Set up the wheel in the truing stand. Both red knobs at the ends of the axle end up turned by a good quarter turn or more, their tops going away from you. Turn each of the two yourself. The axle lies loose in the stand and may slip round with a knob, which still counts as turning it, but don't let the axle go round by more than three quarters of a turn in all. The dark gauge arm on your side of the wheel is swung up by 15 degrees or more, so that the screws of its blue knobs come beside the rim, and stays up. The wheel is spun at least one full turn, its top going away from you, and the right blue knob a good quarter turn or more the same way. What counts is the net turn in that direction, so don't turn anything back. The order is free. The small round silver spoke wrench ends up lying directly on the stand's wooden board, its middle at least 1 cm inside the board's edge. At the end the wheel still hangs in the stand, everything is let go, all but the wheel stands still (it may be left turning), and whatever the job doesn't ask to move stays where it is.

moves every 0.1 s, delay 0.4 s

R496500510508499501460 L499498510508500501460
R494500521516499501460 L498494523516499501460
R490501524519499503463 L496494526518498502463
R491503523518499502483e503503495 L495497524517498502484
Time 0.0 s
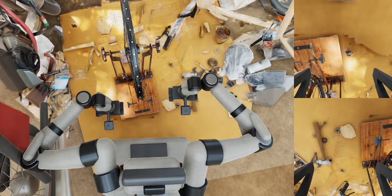C571 R545756336501600502400501496089e605701276 L455768320499600499400499493089e397704258

R491504522518499502500e502503495 L496497524518499502500e500477495
R491501523518499502500 L496496524518499502500e503467496
R491500525518498503500 L495490526519499503500
R491503523518498503500 L495482534522499503500
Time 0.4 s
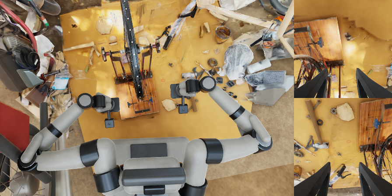C571 R541756346498596528400500494037e606704275 L454766329496597522400498491038e397700257

R490502523518498503500 L495485532521499502500
R489502522518498503500 L497490526519499502500
R488501524519498504500e498521497 L497490527519499502500
R487502522518498504500e496521498 L499489528519500501500
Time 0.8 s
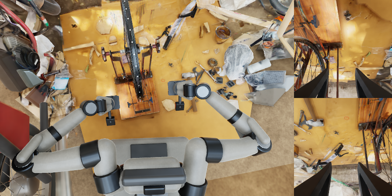C571 R538755356495585553400499492037e606708274 L452764340492588547401497488038e398693255

R488502522518498503500 L501491527519500501500
R487502522518498503500 L501494524518500501500
R487504521518497503500 L501497523518499500500
R488504522518497503500e489526500 L500496524518499501500e503518507
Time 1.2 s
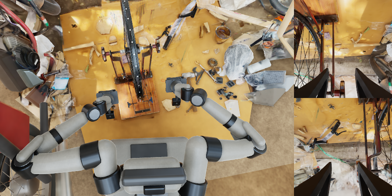C571 R534755366491567574401499490037e606718272 L449760350487572568401496486038e398693255

R489504523518498503500e488522502 L498497525518499501500e505518509
R489502522518498503500 L500489528519500501500
R489500523518498503500 L501482531521500501500
R487503522518497502500 L501494525518499501500
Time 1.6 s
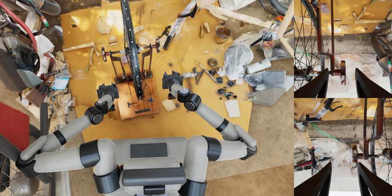C571 R529754376487542590401499486037e602729272 L449759359484552584401497483038e398700256

R487503520516497502500e493467532 L499498522516499501500
R492495520515497500500 L500497519514499500500
R501482523516500499500 L500495516512500500500e507515509
R500485516510500500500 L501497509507500500500e505505507
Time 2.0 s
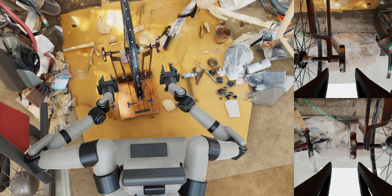C571 R524755385484517597401497484037e596734275 L448755370482528594402497482038e400709260

R494492509506500500500 L501496508506500500500
R498497509506501500500e488490515 L501491510508500500500
R500499509507501500500 L500494510507500500500
R500496509506501500500 L500499507505500500500
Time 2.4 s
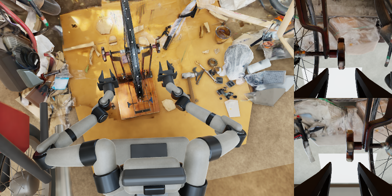C571 R522755390480501598402499480037e592724285 L447756375480514597402498480038e402718262

R501496508505501500500 L501498506504500500500
R499498505504501500500 L500497506505500500500e504495509
R500500505504501500500 L500496506505500500500e506486514
R500498506505501500500 L500493508505500502500
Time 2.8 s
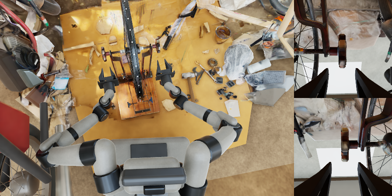C571 R521754394480493598402499480037e588722290 L447753378480506598402500480038e404719264

R501498505503501500500 L500487509505500501500
R501498503 L500490506504500500500
R503499501e497494504 L501496502
R503500501e497494504
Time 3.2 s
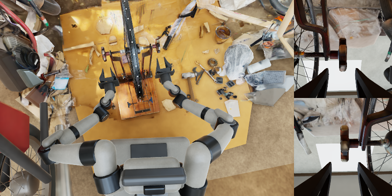C571 R520754395479488597402500479037e585721292 L447755380480502598402500480038e405718267

R504499502 L501497501
R503498502 L501497501
R502499501
hold
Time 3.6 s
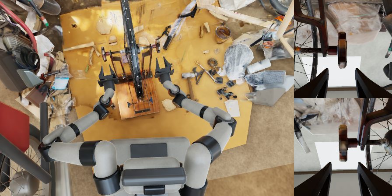C571 R519755395478487597402500478037e583720294 L446752381480499598402500480038e406717269

hold
hold
hold
hold
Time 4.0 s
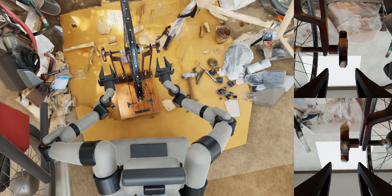C571 R520754396479486597402500479037e583720294 L446752381480498598402501480038e406717269

hold
hold
R497499515 L497499514
R494497529 L494498528
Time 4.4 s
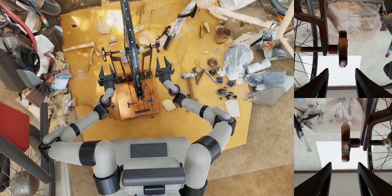C571 R520754396480487597402500479037e581720295 L446752381480498598402501480038e407717270

R488494531 L494497531
R485497520500497500500e478495515 L498499523
R490498516e480490514 L500503517e509495513
R490495508501496499473 L501504509e506492509
R491493502501496500473 L502497503
R495497499501497500485 L503498500
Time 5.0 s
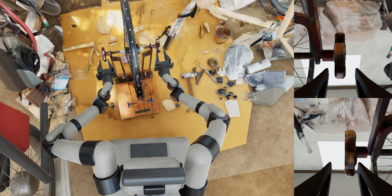C571 R520754407484487598401499483037e576721298 L444750391480497598402501480038e409718274

R496498499501498500495
R496497499501497500495
R498498499500498500494
R497496499492498499504
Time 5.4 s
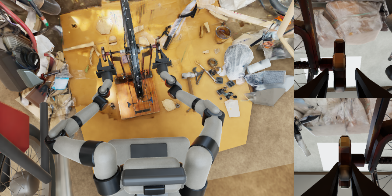C571 R517753409482487597402500482016e572719301 L443752394479498598402499479038e410717276

R496495499484498497500
R498493500480498496500
R500493501480499496500 Le502490504
R500494501480499496500 Le503488505
R500495501480499496500 L498498502
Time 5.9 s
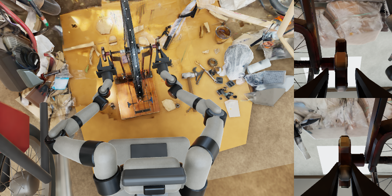C571 R517753409481498598402499481016e574714300 L443752394480498598402500480038e411717277

R500494501480499496500 L498498502
R499494501480499496500
R499494502481499496500 L501502499e504489505
R499495502481499496500 Le504487506
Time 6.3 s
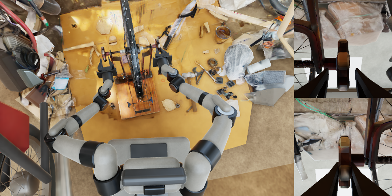C571 R517752409481528594402499481016e577702300 L444751393480498598402500480038e411715278

R499495502480499496500 L499496502
R499495503480499496500 L498495502
R499495503481499496500
R498495503481500496500 L499504498
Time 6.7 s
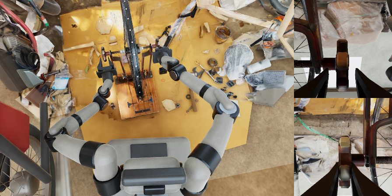C571 R517751409483555582402499481016e573693302 L444753393481499598402500481038e412714278

R497497502489500498522 L499502499499500500472e504490505
R497498502497500499522 L500502500499500500472e504491504
R497501499499499500515 L501496502501500500485
R501502499 L500496502501500500495
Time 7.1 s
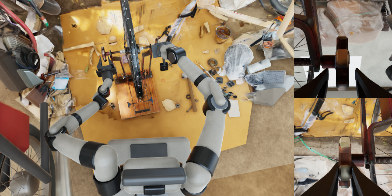C571 R517750409487578562402499480016e564689306 L443751394480498598402501480038e412712279

R500502498 L500497501501500500495
R501502498 L500497501501500500495
R500501499 L500497501501500500505
R500502498508500501500 L500495501492500499500
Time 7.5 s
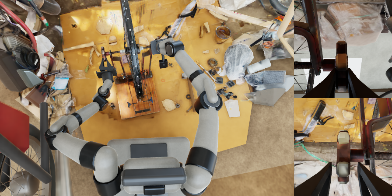C571 R516748411488579561402500480037e558688307 L443753393480500598402500480016e413711280

R501503497517500503500 L500494501483500497500
R507508495519501502500 L500492501480501497500
R511508497519503502500 L500493501481501497500
R510506499520503502500 L499493502481501497500
